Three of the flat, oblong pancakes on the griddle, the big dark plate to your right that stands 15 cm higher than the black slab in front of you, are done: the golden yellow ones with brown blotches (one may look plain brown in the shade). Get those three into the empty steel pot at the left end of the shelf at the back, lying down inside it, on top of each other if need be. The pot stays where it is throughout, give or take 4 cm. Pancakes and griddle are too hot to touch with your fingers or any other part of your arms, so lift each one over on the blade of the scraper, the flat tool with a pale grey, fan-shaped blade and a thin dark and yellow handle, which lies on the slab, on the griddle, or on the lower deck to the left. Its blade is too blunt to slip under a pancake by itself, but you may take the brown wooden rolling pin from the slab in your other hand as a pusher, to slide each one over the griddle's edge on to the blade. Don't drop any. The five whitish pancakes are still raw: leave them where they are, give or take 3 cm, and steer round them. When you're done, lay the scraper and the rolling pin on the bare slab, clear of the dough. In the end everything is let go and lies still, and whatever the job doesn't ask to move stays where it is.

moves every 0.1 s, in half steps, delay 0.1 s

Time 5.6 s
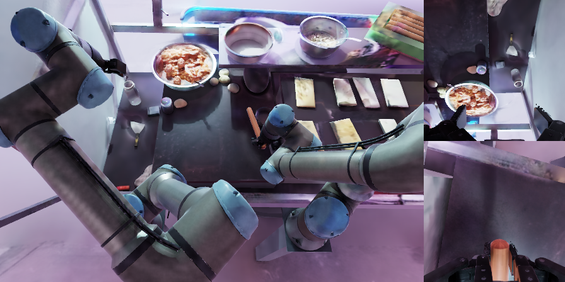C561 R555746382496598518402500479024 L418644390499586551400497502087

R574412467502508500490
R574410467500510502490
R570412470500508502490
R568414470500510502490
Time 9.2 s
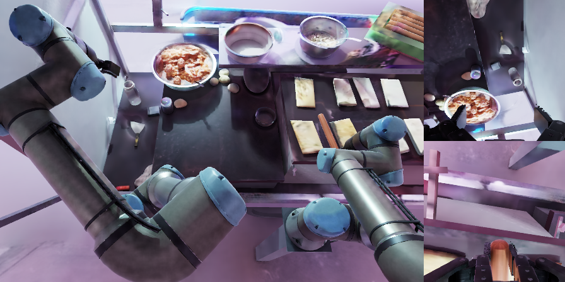C561 R624732360498598519401500487024 L410650397498588548403487520087

L448556549491538520500
L446564554490540522500
L445572556490544522500
L445578558490546524500
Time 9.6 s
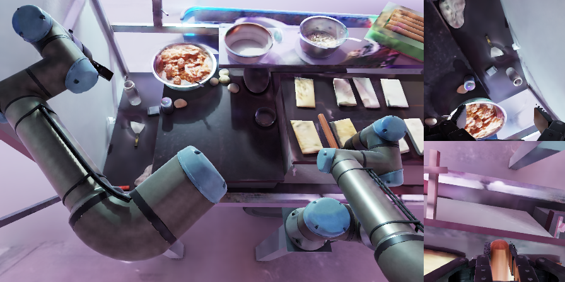C561 R624732360498598519401500487024 L402658405498590544411478540087

L445588558488550524500
L447596560486552525500
L447606560486556525500
L451612559486558523500
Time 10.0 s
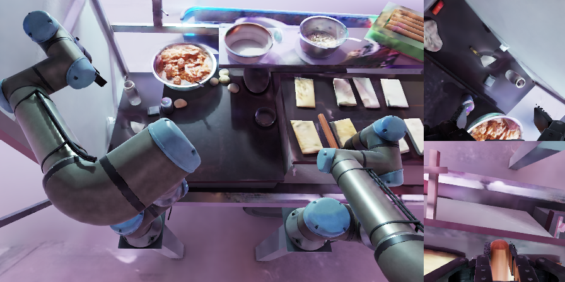C561 R624732360498598519401500487024 L391676417496593537435469570087

L455620556486560523500
L460626553486560523500
L464630551486562525500
L469638546486564523500
